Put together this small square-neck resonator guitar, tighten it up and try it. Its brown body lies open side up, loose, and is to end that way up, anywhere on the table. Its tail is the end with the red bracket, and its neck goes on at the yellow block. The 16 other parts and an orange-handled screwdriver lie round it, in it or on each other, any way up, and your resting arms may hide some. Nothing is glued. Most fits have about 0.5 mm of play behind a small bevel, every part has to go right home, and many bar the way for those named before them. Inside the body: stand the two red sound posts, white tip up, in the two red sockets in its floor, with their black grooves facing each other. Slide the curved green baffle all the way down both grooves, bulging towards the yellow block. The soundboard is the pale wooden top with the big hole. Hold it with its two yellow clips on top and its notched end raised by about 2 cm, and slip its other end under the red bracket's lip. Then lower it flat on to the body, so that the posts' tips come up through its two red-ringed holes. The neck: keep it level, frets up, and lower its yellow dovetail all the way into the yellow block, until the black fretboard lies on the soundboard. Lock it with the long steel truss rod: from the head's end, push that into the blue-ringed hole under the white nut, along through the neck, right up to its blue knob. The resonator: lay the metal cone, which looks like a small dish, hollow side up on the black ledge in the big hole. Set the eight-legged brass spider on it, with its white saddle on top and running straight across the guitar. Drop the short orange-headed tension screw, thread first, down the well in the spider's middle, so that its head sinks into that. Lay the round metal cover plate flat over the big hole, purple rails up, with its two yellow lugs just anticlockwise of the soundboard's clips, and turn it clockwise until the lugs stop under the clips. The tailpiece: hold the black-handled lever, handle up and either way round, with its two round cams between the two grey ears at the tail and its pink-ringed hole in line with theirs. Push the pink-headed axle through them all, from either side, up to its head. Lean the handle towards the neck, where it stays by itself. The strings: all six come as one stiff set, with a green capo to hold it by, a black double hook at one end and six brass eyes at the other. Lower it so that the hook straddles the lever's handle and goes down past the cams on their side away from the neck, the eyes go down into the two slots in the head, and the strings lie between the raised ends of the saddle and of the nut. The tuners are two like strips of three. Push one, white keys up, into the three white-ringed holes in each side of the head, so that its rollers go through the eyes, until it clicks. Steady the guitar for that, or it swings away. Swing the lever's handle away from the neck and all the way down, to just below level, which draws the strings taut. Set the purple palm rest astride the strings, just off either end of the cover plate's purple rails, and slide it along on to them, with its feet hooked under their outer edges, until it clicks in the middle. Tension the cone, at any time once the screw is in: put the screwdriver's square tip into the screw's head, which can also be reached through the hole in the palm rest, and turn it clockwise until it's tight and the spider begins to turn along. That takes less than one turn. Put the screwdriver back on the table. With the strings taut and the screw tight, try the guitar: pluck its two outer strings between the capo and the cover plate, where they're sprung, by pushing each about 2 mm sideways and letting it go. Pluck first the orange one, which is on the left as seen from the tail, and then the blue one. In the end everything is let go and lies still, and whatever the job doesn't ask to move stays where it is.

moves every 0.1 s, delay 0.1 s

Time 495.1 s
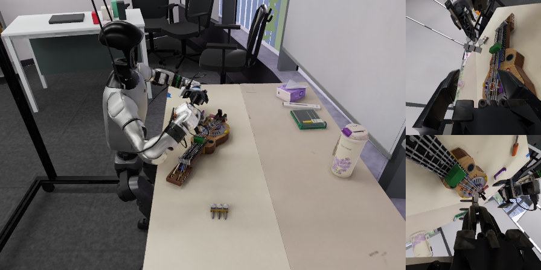C536 R498657482530568567461444574007e462640420 L500659512530509405450587493070e448645564

R509489484508517516494 L515486527490480505500
R508491484508517516494 L517485528490479505500
R508492483508517516494 L517486529490479505500
R506493484508517516494 L518485530491479505500
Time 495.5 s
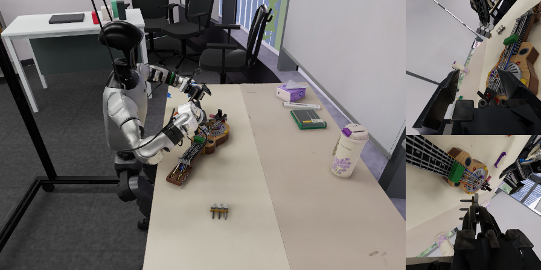C536 R501654477531568566487434574007e459637417 L504655522551503414449581472070e441642568

R506493484509517515494 L519486530491479504500
R506495484509516516494 L520486531491479504500
R506496483509516516494 L520487532491478504500
R505497483509516516494 L520487533491478504500
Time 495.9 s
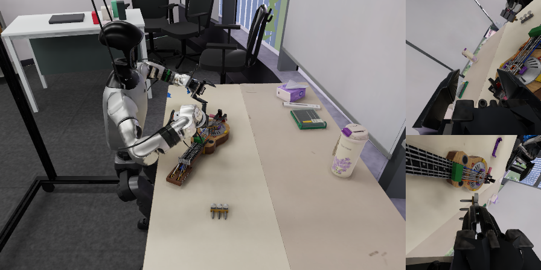C536 R503652471531568566514428568007e456636415 L511651532571498429454575452070e437639570

R504498483508516516494 L519488533491478504500
R504498484508515516494 L519489534490479504500e493497502
R503499484509515516494 L518490535491479504500e494497501
R502502483509515516494 L518490536490478503500
